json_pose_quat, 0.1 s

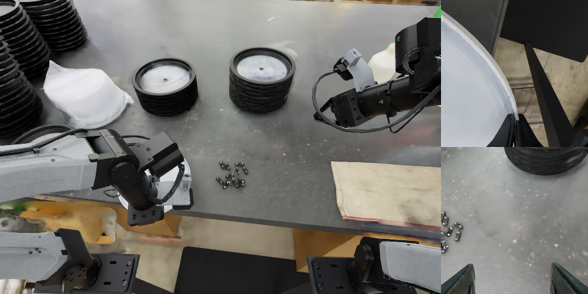R 304 -241 214, 49 44 -75, 54 -83 -13, 57. L 124 161 59, 2 -2 -100, -98 -21 -2, 4. Camera -68 -8 577, 60 2 -80, 2 -100 -2
{"right": {"position": [0.304, -0.241, 0.214], "rotation": [0.157, -0.904, -0.244, -0.313], "gripper": 0.057}, "left": {"position": [0.124, 0.161, 0.059], "rotation": [0.001, 0.777, -0.629, 0.013], "gripper": 0.004}}

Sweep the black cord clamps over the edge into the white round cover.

{"right": {"position": [0.305, -0.176, 0.176], "rotation": [0.260, -0.821, -0.386, -0.331], "gripper": 0.044}, "left": {"position": [0.055, 0.131, 0.051], "rotation": [-0.001, 0.758, -0.653, -0.004], "gripper": 0.000}}
